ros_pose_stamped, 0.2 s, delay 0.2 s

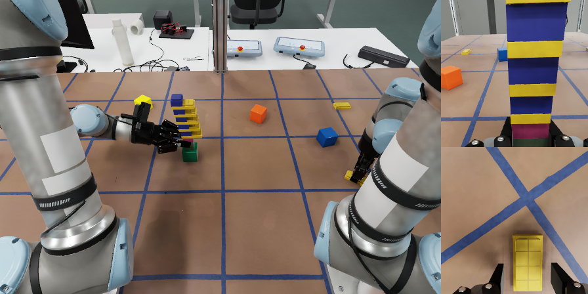R 359 -423 23, 0 0 -100, -82 57 0, 50. L 459 110 80, 1 -96 -26, -100 -1 -1, 32. Camera -138 6 668, 69 0 -72, -1 -100 -1
right_pose: {position: {x: 0.3592, y: -0.4227, z: 0.0229}, orientation: {x: 0.465, y: -0.885, z: 0.000, w: 0.002}}
right_gripper: {position: 0.0498}
left_pose: {position: {x: 0.4590, y: 0.1102, z: 0.0802}, orientation: {x: 0.563, y: -0.561, z: 0.432, w: 0.426}}
left_gripper: {position: 0.0321}

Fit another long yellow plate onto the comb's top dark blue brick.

right_pose: {position: {x: 0.3586, y: -0.4226, z: 0.0162}, orientation: {x: 0.465, y: -0.885, z: 0.002, w: -0.002}}
right_gripper: {position: 0.0100}
left_pose: {position: {x: 0.4590, y: 0.1101, z: 0.0801}, orientation: {x: 0.563, y: -0.561, z: 0.432, w: 0.426}}
left_gripper: {position: 0.0002}
